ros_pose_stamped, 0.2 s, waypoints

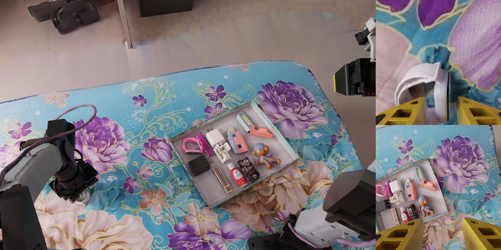R 255 -370 319, 50 15 -85, 0 -99 -17, 36. L 222 254 27, 0 0 -100, 62 -78 0, 27. Camera -81 19 808, 51 -8 -86, -15 -99 0
right_pose: {position: {x: 0.2548, y: -0.3698, z: 0.3192}, orientation: {x: -0.962, y: 0.022, z: -0.260, w: 0.082}}
right_gripper: {position: 0.0359}
left_pose: {position: {x: 0.2224, y: 0.2544, z: 0.0271}, orientation: {x: 0.944, y: 0.331, z: 0.001, w: 0.000}}
left_gripper: {position: 0.0270}

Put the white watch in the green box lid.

right_pose: {position: {x: 0.2549, y: -0.3697, z: 0.3190}, orientation: {x: -0.962, y: 0.022, z: -0.260, w: 0.082}}
right_gripper: {position: 0.0355}
left_pose: {position: {x: 0.2227, y: 0.2546, z: 0.0233}, orientation: {x: 0.943, y: 0.332, z: -0.004, w: -0.001}}
left_gripper: {position: 0.0269}
